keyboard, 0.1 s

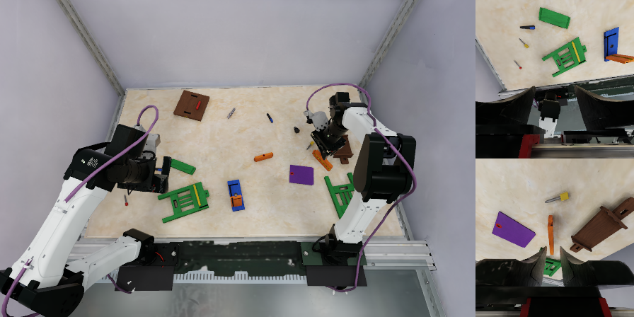R 314 801 456, -8 99 13, 85 0 52, 28. L -274 656 276, 5 92 39, 99 0 -14, 87. Camera 862, -2 88 48, 100 3 0

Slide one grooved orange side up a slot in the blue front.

R> r1 x1
